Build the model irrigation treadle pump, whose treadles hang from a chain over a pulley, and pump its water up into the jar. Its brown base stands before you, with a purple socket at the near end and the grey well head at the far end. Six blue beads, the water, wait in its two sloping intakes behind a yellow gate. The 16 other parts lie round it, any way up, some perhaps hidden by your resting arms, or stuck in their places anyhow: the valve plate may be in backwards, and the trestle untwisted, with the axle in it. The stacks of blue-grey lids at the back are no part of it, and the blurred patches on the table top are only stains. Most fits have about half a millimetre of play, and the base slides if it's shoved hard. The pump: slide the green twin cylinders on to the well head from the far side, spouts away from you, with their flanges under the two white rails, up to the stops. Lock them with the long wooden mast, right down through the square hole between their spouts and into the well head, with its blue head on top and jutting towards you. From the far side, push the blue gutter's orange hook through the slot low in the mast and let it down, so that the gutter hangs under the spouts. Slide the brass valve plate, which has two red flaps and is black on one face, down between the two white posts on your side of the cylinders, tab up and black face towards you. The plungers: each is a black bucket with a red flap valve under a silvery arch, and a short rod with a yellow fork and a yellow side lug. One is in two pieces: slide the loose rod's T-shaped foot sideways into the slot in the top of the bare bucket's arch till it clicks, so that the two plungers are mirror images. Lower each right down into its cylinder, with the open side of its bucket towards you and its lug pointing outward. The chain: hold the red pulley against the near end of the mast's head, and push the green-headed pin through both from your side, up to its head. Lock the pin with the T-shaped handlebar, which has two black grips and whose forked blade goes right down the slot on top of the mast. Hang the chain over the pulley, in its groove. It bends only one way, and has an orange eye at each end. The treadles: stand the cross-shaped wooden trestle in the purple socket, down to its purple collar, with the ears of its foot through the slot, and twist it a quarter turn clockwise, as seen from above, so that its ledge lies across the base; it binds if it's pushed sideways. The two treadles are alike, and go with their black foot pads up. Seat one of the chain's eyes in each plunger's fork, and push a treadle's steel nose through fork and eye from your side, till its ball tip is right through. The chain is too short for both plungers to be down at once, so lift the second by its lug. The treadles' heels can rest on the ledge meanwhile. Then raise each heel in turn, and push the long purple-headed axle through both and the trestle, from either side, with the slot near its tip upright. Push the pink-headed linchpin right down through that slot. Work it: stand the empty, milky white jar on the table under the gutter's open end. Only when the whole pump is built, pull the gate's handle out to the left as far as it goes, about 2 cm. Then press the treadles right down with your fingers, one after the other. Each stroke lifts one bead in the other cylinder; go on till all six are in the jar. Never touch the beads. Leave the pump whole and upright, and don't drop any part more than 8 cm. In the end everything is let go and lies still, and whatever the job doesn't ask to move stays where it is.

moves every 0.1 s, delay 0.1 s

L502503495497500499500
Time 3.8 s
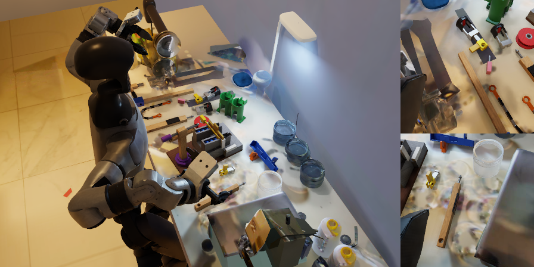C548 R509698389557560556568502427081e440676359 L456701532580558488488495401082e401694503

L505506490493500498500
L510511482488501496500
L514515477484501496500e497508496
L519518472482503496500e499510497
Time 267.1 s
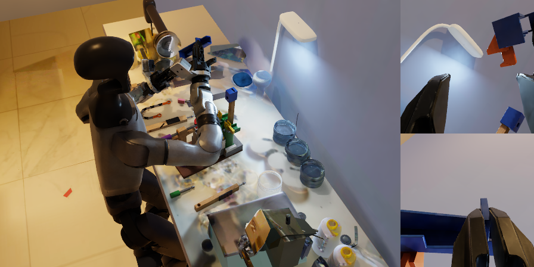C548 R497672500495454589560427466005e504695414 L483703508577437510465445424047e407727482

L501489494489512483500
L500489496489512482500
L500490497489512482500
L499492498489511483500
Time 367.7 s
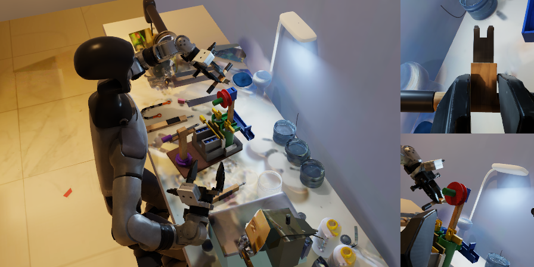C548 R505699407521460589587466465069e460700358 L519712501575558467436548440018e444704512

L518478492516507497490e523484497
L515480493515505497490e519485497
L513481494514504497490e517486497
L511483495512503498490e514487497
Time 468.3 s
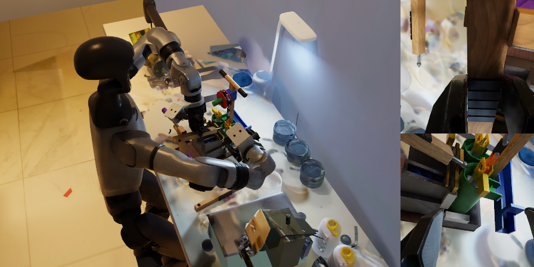C548 R526716443473544586578457546059e501683386 L497721447510595469441531575022e467671500

L506495500501500497490
L506495500501500497490
L506495500501500497490
L505496500500500497490
L503497499
L502497499
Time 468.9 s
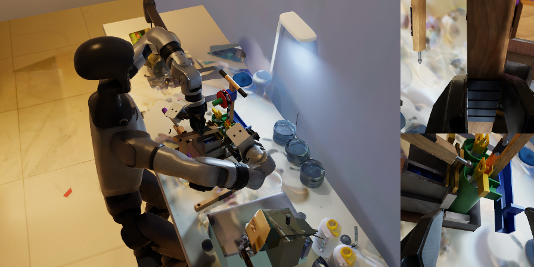C548 R526716443473544586578457546059e501683386 L498720447511595470442531575022e467671500

L502498499
L502498499
L502498500
L502498500
L503498500500500498490
L503499500
L503499500
L502499500
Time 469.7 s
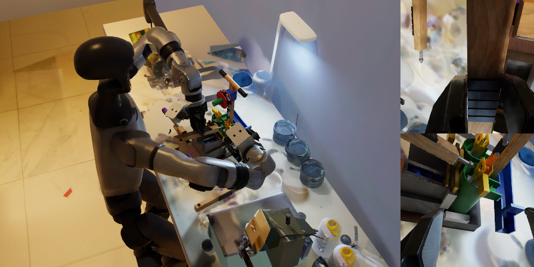C548 R526716443473544586578457546059e501683386 L498720447512595470442531576022e467671500

hold
L502499500500499498490
hold
L503500501
L504500502
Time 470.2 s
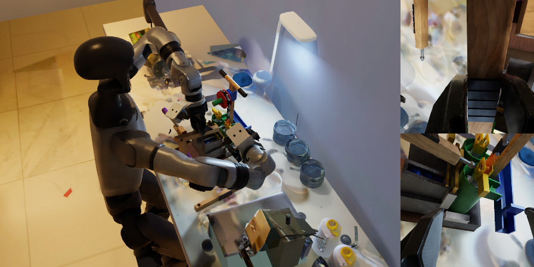C548 R526716443473544586578457546059e501683386 L498720447513595471442532575022e467671500

L505500503501500498490
L506500503
L506501504
L506501504
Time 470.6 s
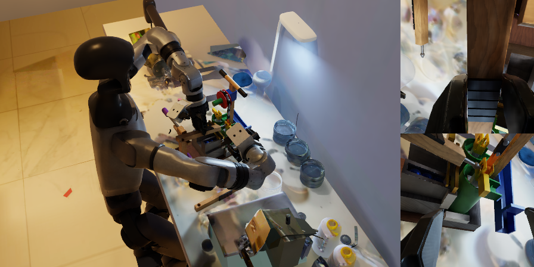C548 R526716443473544586578457546059e501683386 L500720448515595471443532576022e467671500

L505501504501500499490
L505502504
L500500500500500500490
L500500500
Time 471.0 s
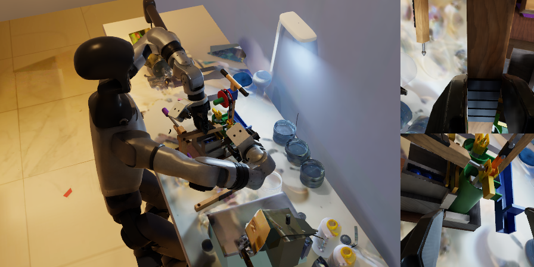C548 R526716443473544586578457546059e501683386 L501720449515595471445532577022e467671500

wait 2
L500500500
L500499500
L499498501
L499498500
L499498500
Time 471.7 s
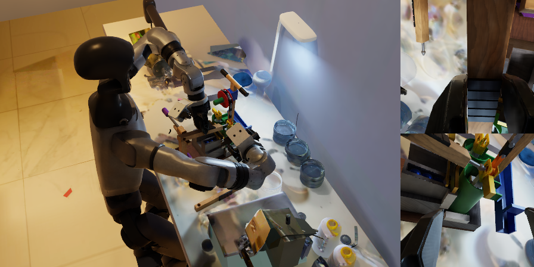C548 R526716443473544586578457546059e501683386 L501720449515595472444532576022e467671500

L499498499
L499498498
L499498499
L499498499
L499498498
L499498498
L499498498
L500498499
L502498500
L504498502
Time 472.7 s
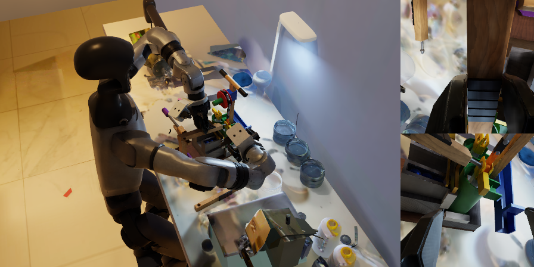C548 R526716443473544586578457546059e501683386 L501720449515595472444532576022e467671500

L506499503
L506500503
L506500503
L506500503
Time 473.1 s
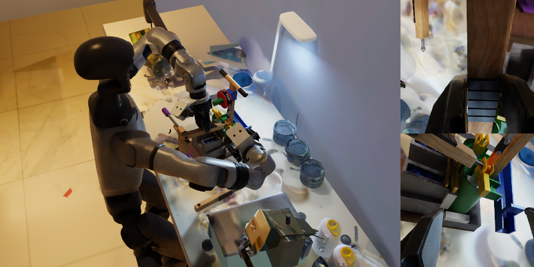C548 R526716443473544586578457546059e501683386 L502720450515595471444532576022e467672500

L506501503
L506501503
L506501504
L506500504
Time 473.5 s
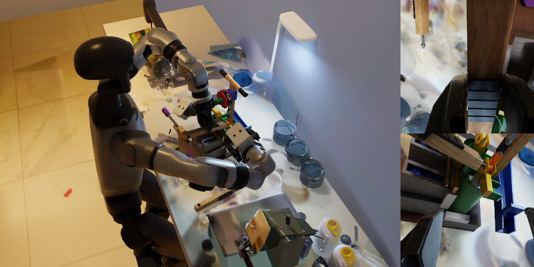C548 R526716443473544586578457546059e501683386 L504720451515594471444532576022e468672500

L506500504
L506501503
L506501503
L504501503
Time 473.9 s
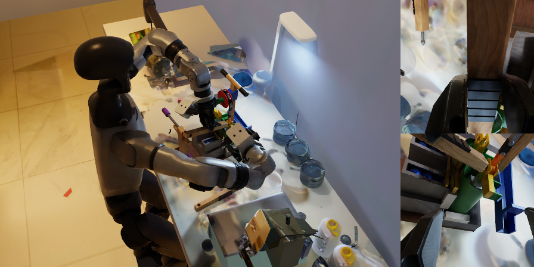C548 R526716443473544586578457546059e501683386 L505720452514594471444532576022e468673500

L504500503
L500500500500500500490
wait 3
L500501500502500500490
L500502501504500500490
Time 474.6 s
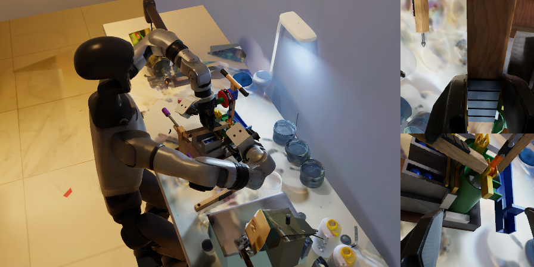C548 R526716443473544586578457546059e501683386 L505720451514595471445532577022e468673500

L500503500506500500490
L500502500506500499490
L499502500506500499490
L499502501506501499490
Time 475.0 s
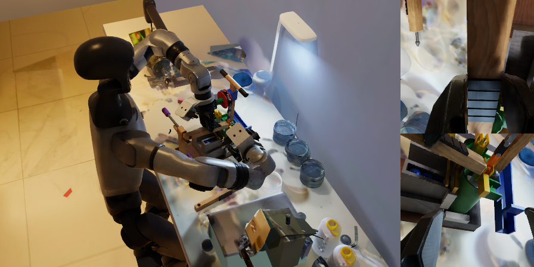C548 R526716443473544586578457546059e501683386 L505721451514596476444528578022e469672498

L499503500507501499490
L499503500507501500490
L499502500504500500490
hold
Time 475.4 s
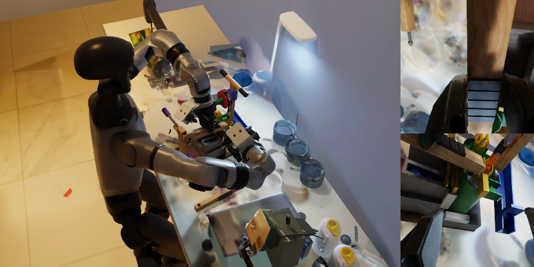C548 R526716443473544586578457546059e501683386 L505722451514597482445522580022e470671496

L500501502
L500501502
L500501502
L500501502
hold
L500501502
R499502498498498497500 L500501503501501500490
R498504496497496495500 L500501503501502499490
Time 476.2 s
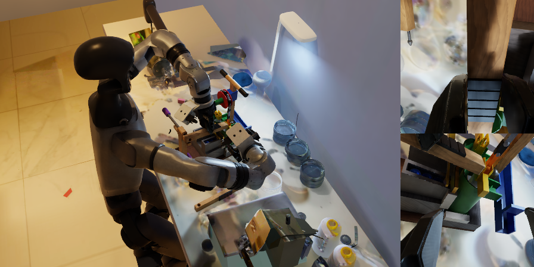C548 R526717443473545585578457547059e502683386 L505722451514597483445522580022e471671496

R497508493494492492500 L500501503501502499515
R496510492493489490500 L500501503501501500515
R495512490491487488500 L495492500501501500512
R495512488491487486500 L491484499
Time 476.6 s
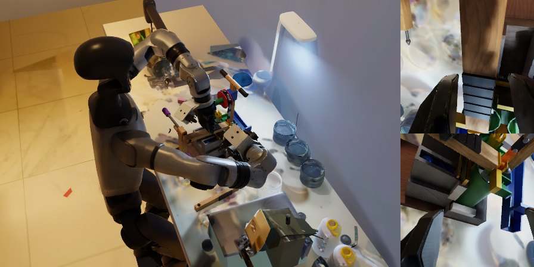C548 R525719441470552580568453556059e502683388 L505721452515598484446521582035e470671497

R495513487490486486500 L486480499497499502500
R494514488490485486500 L484481500494498504500
R494514488490485486500 L483485503489496507500
R495514487489486486500 L483488504485496508500
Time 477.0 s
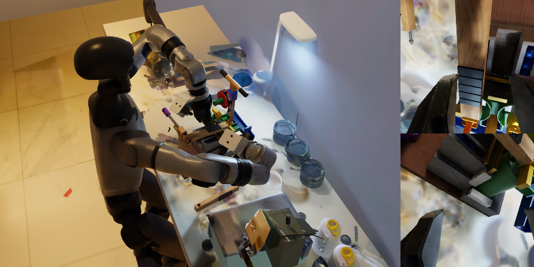C548 R523723437467565568549450572059e503682389 L501715453513597481444523579036e466669499

R495514487489486486500 L483490504482495510500
R494515487489485487500 L484490503481494510500
R493516486489485487500 L486490502481493511500
R493515486490485487500 L489489503481493510500
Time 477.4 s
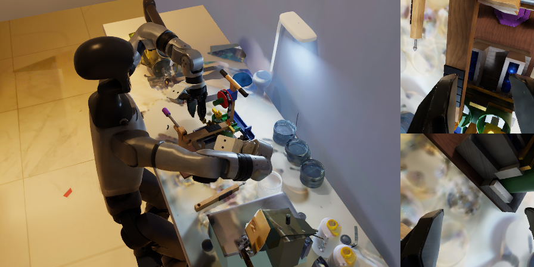C548 R521727433469578554527452584059e503680390 L496712456505593463433531568036e460671505

R493515486490485487500 L492489503481492510500
R494514487490485487500 L494489505481491510500
R495514488489485486500 L496490506481490510495
R495514488489485486500 L498491507481490509495
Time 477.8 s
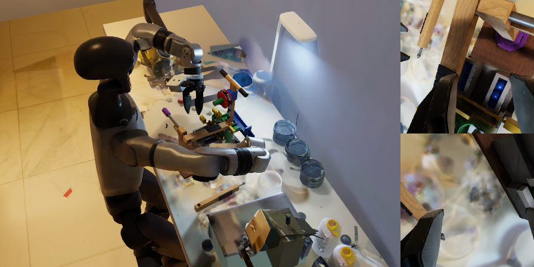C548 R519731429474588540504460591059e502677389 L493709459500583444422535552035e454674510

R496514488490485486500 L500492507481489508500
R496513489490485486500 L501492507481489508500
R496512490490485485500 L504493508481488508500
R496512490491485485500 L505495509482488508500
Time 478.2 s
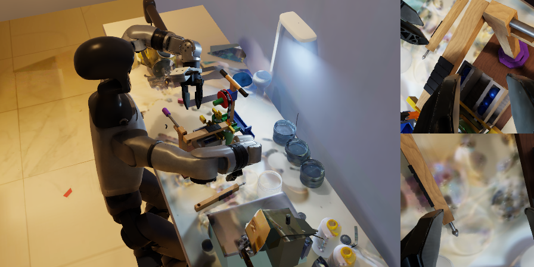C548 R518736424484595525482472594059e500675386 L493708462501569428412535532031e449677512

R497512490491485486500 L507497510482487508500
R497512490491485486500 L509498511482486507500
R496512490491487487500 L511500512483485507495
R497511491491488487500 L511501514483485507495
